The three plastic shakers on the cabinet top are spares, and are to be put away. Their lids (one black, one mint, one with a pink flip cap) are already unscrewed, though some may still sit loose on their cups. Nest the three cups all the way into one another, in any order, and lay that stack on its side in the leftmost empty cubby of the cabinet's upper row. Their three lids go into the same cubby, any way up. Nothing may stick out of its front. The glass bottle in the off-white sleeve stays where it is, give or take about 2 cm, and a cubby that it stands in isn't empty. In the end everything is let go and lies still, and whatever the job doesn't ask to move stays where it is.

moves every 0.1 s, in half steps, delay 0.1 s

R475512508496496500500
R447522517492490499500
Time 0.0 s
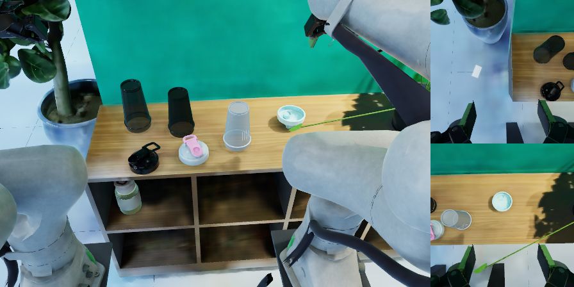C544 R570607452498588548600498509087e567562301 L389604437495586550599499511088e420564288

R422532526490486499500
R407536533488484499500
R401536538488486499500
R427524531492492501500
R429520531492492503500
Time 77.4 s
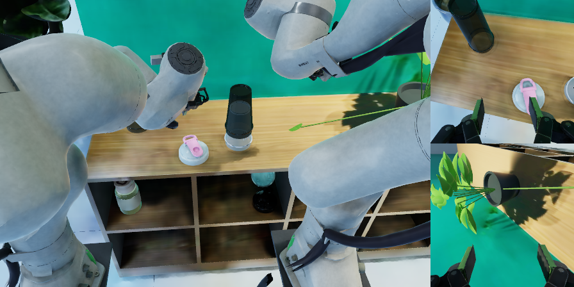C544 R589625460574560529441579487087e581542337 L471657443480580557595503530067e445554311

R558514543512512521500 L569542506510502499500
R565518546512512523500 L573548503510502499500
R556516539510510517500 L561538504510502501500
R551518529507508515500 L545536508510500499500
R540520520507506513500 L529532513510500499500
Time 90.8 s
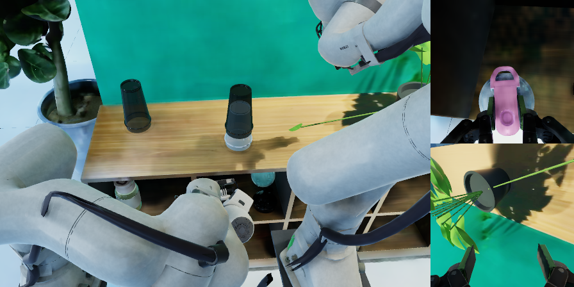C544 R609632471560574530422562503087e584541341 L502758442484567572597499523034e486636323

L505516536498494502490e512506545
L507512527e510500537
L506510524498494500490
L508508521498492498490
L508506517500492496490
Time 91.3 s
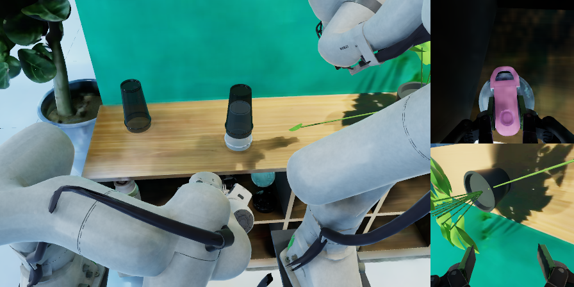C544 R609632471560574530422562503087e584541341 L501760449481567572597501525034e488637330

L508506517500492498490
L509506513500494498490
L509510513
L509512511
L511512509
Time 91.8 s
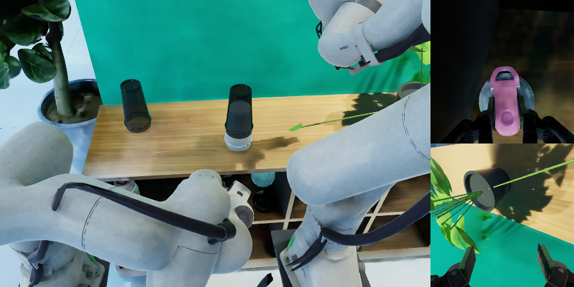C544 R609632471560574530422562503087e584541341 L500761451480567571596501526034e488638333

L513508507
L513506505500496498520
L512504503500496498520
L512504503500496498520
L512502503500496498512
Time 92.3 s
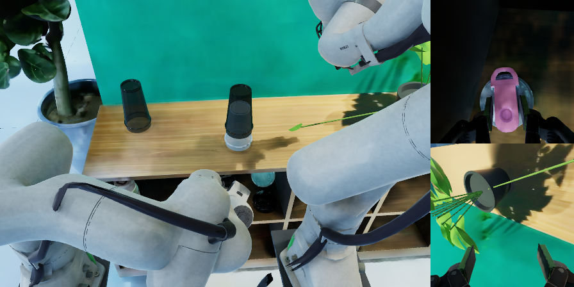C544 R609632471560574530422562503087e584541341 L500762452480567571596501526047e488639333

L512502503
L508502501
hold
hold
hold
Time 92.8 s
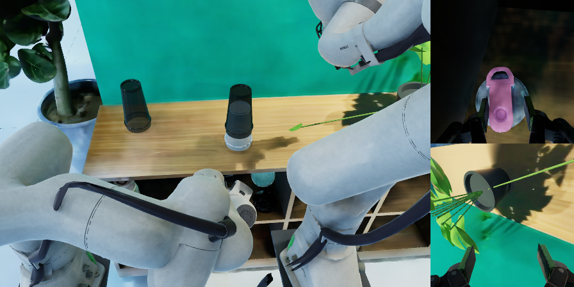C544 R609632471560574530422562503087e584541341 L502762453479568571596501528053e488638334

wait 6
L504486480
L510470459
L518464432500502500500
L520460410500504500500
L516456398
L514462392500514500500
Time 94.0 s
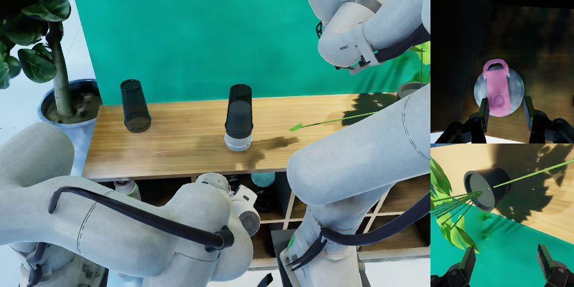C544 R609632471560574530422562503087e584541341 L506760446481567572597500525053e487637328

L510468391498526500500
L502474411498526500500
L500476418498534500500
L503476421498542500500
L506466415496532498535
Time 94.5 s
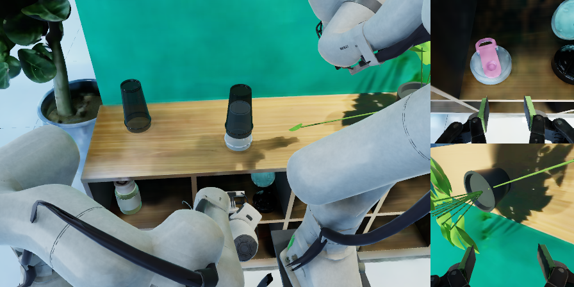C544 R609632471560574530422562503087e584541341 L512758428497566575600499506053e481634312

L506454411494518497535
L509444405493506493534
L514410418486498479520
L514378434479490468507
L507350471472484460500
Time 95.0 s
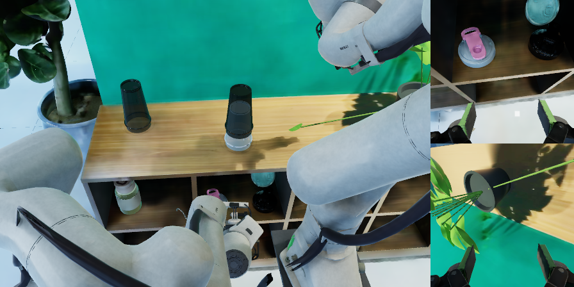C544 R609632471560574530422562503087e584541341 L517752415508568573600492497088e478628305

L500334500468480459500
L492330523462476459500
L491332535460478464500
L485334538459480466500
L483334536458480464500
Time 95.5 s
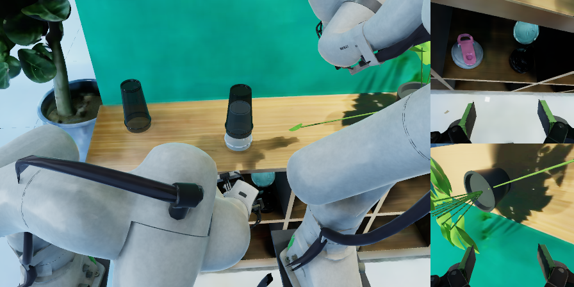C544 R609632471560574530422562503087e584541341 L520726419519575563593466512088e482598319

L471336531460480464500
L460336526462480463500
L448340523464480463500
L440344520466480463500
L427350519468478463500e301346605
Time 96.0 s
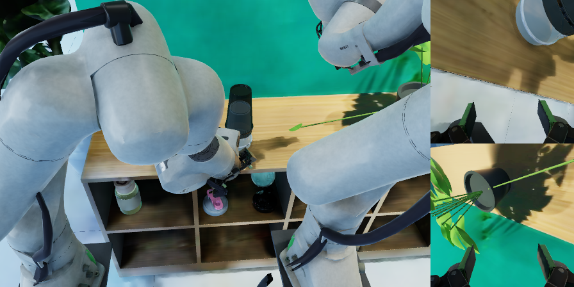C544 R609632471560574530422562503087e584541341 L515697430529582549578450538088e467561350

L420354520470478461500
L409364517468476461500
L405370515468476459500
L399376518468474459500
L396380522470474457500
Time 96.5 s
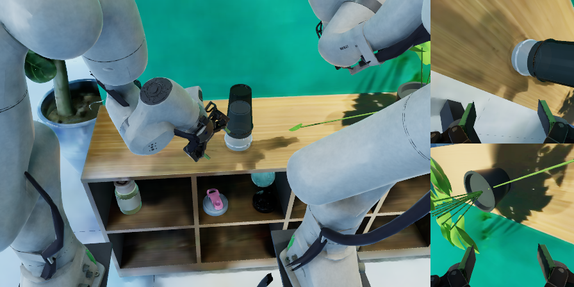C544 R609632471560574530422562503087e584541341 L500677438538583542559444557088e437542364

L405396519472476460500
L417414516474480462500
L431426511477484466500
L460446500485492473500
L460452506488494475500
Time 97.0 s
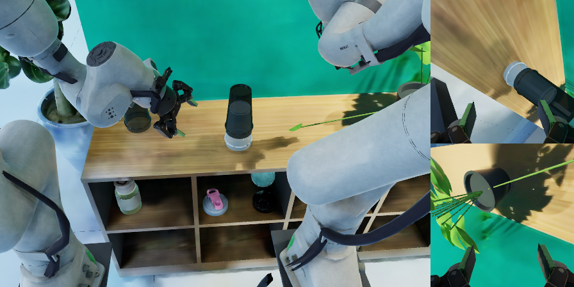C544 R609632471560574530422562503087e584541341 L481662445547581536536445576088e396539367

L451456515490492475500
L434456526490490475500
L448458519494496478500
L446456523494496478500
L443456530494494476500
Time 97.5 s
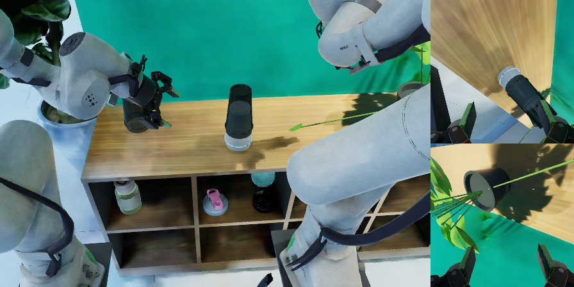C544 R609632471560574530422562503087e584541341 L470658449553578533521450584088e374546364

L433458538492492475500
L449462531496496478500
L447464531496496478500
L445466533496494476500
L434470540494492476500
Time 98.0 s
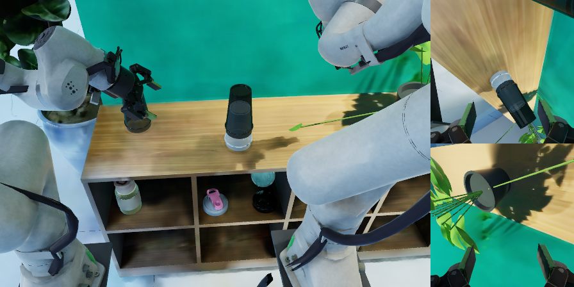C544 R609632471560574530422562503087e584541341 L458656456558575532508456589088e358556359

L449472533498496480500
L447472535498496478500e431576466
L445474537496494474500e433580468
L436478542495492472500
L451476533498496476500
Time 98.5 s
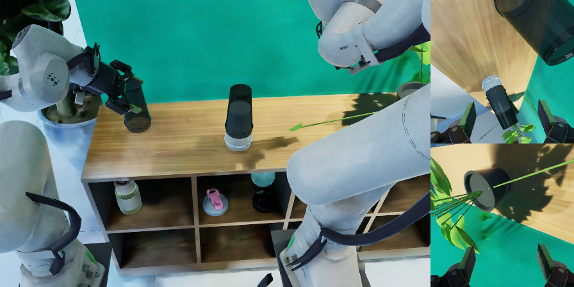C544 R609632471560574530422562503087e584541341 L445656463562571532496462592088e348566355

L451478535498494474500
L449480537495492472500
L440484542493490471500
L436492546491488467500
L436496548488486463500
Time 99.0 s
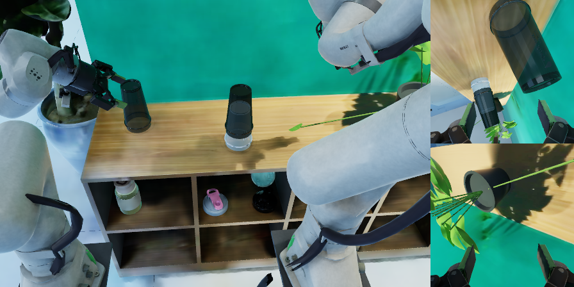C544 R609632471560574530422562503087e584541341 L432658471567566533483471594088e340577353

L453492539493488465500
L467498535492488463500
L481500530493490465500
L489502529493492467500
L498492522500496474500
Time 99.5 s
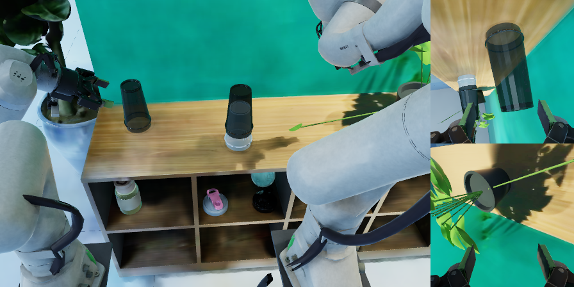C544 R609632471560574530422562503087e584541341 L420664477573559534467486593088e335588352

L508490519500496476500
L513490513502496478500
L515492511500496478500
L513492509502496480500
L513488511502496482500
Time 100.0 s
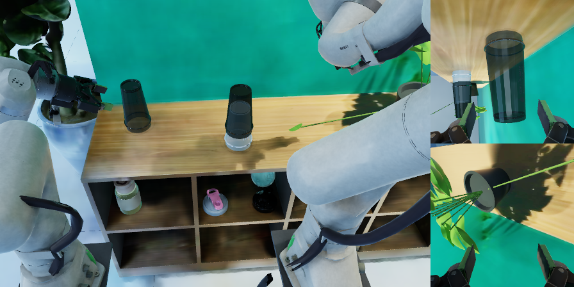C544 R609632471560574530422562503087e584541341 L418669479577554535461496592088e333594353

L513486513504496482500e494524503
L513486513504496482500
L511486513504496484500
L511482513507498487500
L513476513509498489500
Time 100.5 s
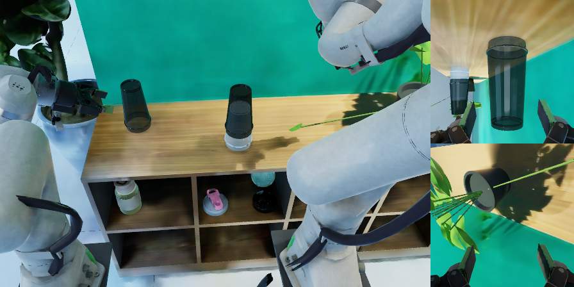C544 R609632471560574530422562503087e584541341 L418673479579550535458502591088e332597354

L513470513511500491500
L513470511511500493500
L513470511511500493500
L513470511511500493500
L513472507511502493500
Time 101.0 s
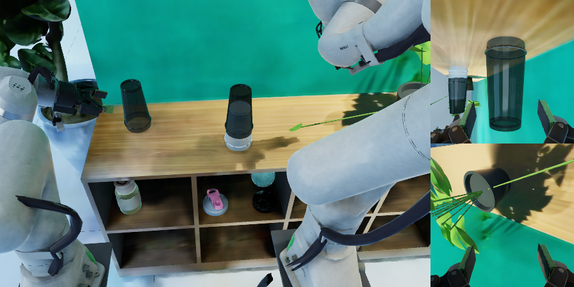C544 R609632471560574530422562503087e584541341 L418672480580549536458502590088e332598354

L512478503508502495500
L508486499506500495500
L504492498
L502498496
L499500494
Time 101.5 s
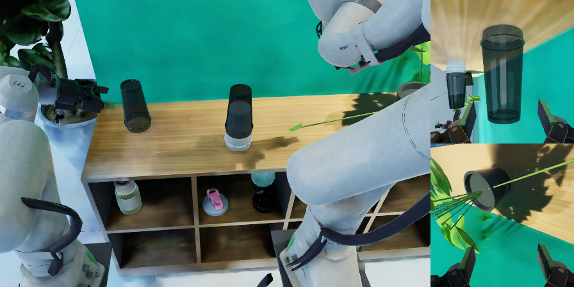C544 R609632471560574530422562503087e584541341 L420669481581545537458500591088e331599354

L497500494
L495500494
L495500494
L498500496
hold
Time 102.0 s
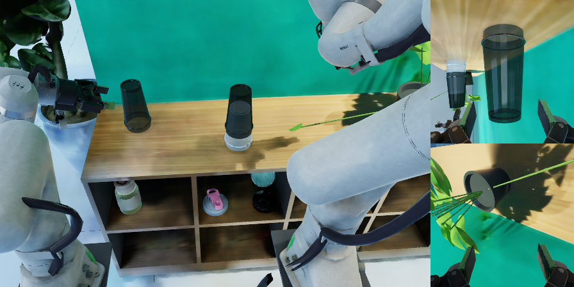C544 R609632471560574530422562503087e584541341 L419669480581545538458500591088e331600354

hold
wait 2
L523512510500498502500
L546524516500494502500
L546526516498494500500
L554534519
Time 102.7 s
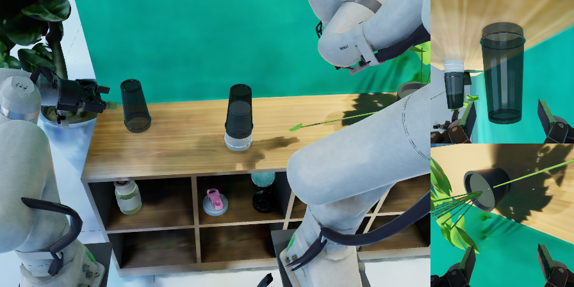C544 R609632471560574530422562503087e584541341 L422670481580544540456499590088e331600355

L548534522
L540530524
L535528525
L527524526
L521522526
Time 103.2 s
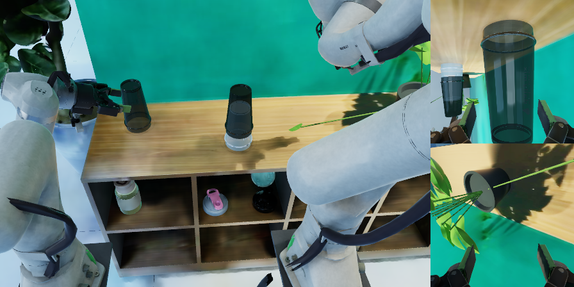C544 R609632471560574530422562503087e584541341 L431674483580545540456498590088e332601363

L518520524
L514518523
L514518521
L514518521
L516518523
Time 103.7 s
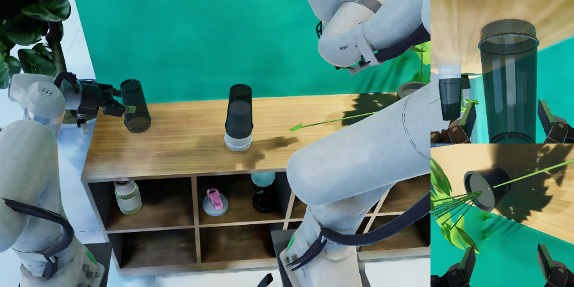C544 R609632471560574530422562503087e584541341 L434676485580545540456498590088e333602367

L514516521
L512514519
L508514517
L504512516
L501512514
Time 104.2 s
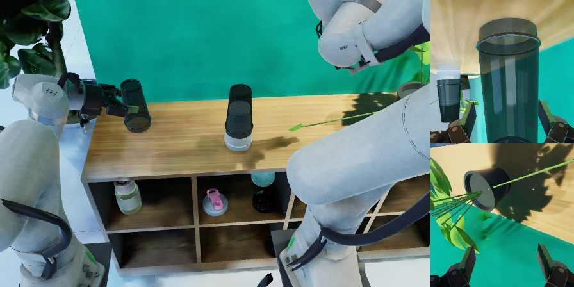C544 R609632471560574530422562503087e584541341 L435677486580545540456498590088e333603370

L501512514
L503510512
L505506510498498498460
L505502506498498500460
L500500500500498500460
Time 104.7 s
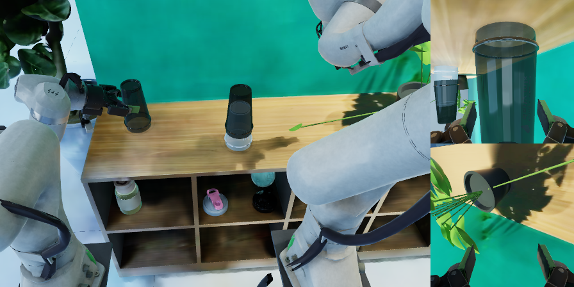C544 R609632471560574530422562503087e584541341 L436678488580545540455500589081e333604371

L498500498500500502460
L498500496500500502460
L498500496500500502460
L498500496
L498500496
L498500496
L498500496
L498500496
L498500496
L498500496
L497500494
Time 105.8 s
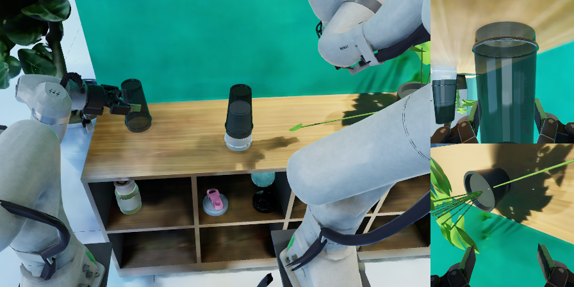C544 R609632471560574530422562503087e584541341 L436678488580545541454500589074e333604372

L497500494
L497500494
L497500494
L500500496
hold
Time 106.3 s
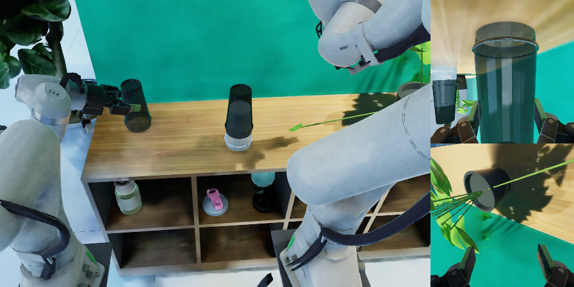C544 R609632471560574530422562503087e584541341 L436678488580545541454500589074e333604372

hold
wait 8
L500476500
L502452500500502500490
L506412499500504498490
L508380497500508496490
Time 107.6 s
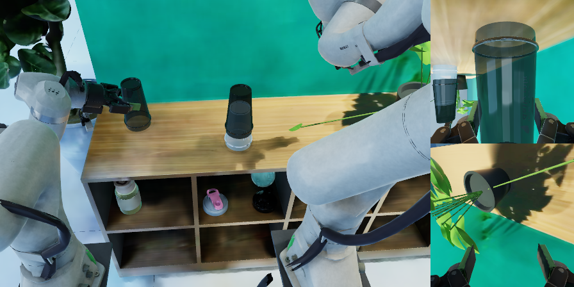C544 R609632471560574530422562503087e584541341 L436675488579545541455500589074e334602371

L513360493501510494490
L517352492501512492490
L531352491501518488490e506460475
L543352492502522484490e505478489
L562362496504528476490
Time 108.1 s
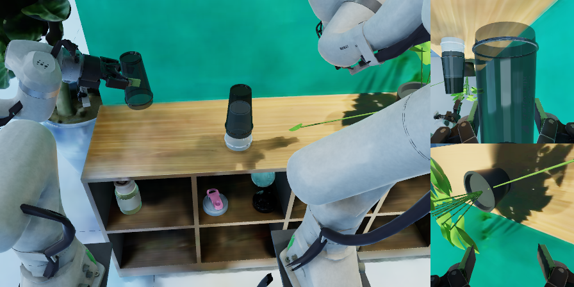C544 R609632471560574530422562503087e584541341 L443648485585542532465500594074e335594367

L575370503505532469490
L587382510505536463490
L600386515506538455490
L600396517504538455490
L594406515504536457490e517574597
